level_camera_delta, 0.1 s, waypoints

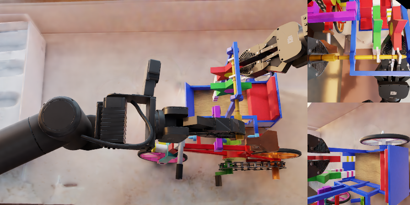R 161 699 316, -64 77 0, 0 0 -100, 14. L 127 649 165, 97 26 -1, 26 -97 0, 14. Camera 909, -6 94 33, 100 6 0

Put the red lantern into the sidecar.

R500501500500501500498 L500499499500500500486
